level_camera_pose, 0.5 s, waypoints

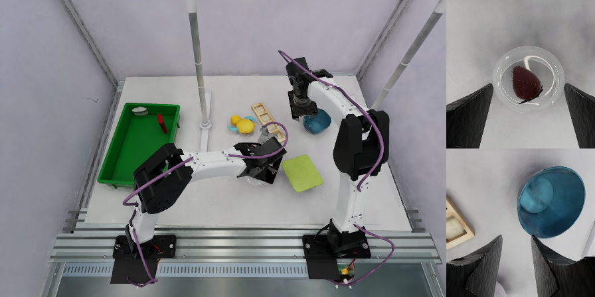R 275 743 560, 25 89 37, 96 -28 1, 34. L 93 814 373, 22 84 49, 91 0 -41, 85. Camera 847, -3 87 50, 100 4 0
R569686390525589537596472501034 L523703343522584549591500459085

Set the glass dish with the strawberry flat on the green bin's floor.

L524703343523584549591500459082
